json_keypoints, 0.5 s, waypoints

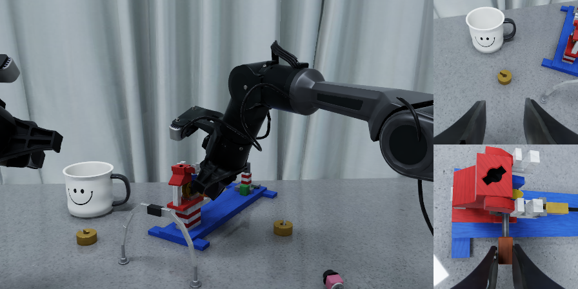R 436 15 95, 44 27 -86, 80 -54 25, 11. L 280 259 199, 81 -15 -57, -19 -98 -1, 32. Camera -287 31 369, 96 -3 -27, -3 -100 0
{"right": {"points": [383.1, -17.1, 197.3, 424.0, 23.1, 90.7, 448.9, 6.4, 98.4]}, "left": {"points": [182.8, 277.2, 267.8, 274.9, 234.0, 199.0, 284.5, 284.8, 199.4]}}

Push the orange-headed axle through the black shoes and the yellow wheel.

{"right": {"points": [384.8, -15.0, 197.2, 429.9, 22.4, 92.0, 446.0, 11.6, 97.0]}, "left": {"points": [182.7, 277.1, 267.9, 274.8, 233.8, 199.1, 284.5, 284.6, 199.6]}}
